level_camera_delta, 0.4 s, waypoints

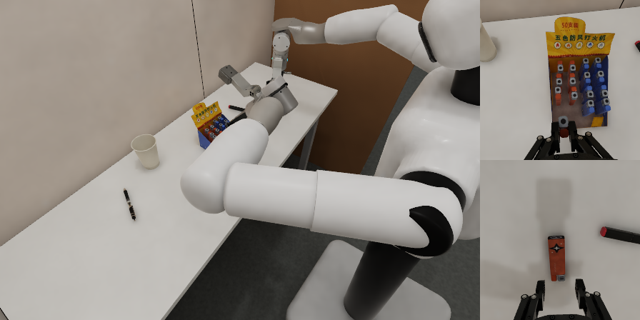R 146 677 986, 0 100 7, -99 -1 15, 39. L -39 574 677, -51 74 44, 65 -2 76, 12. Camera 750, -1 74 67, 100 1 0

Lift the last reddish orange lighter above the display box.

R500506498500500499501 L496502499499500501488
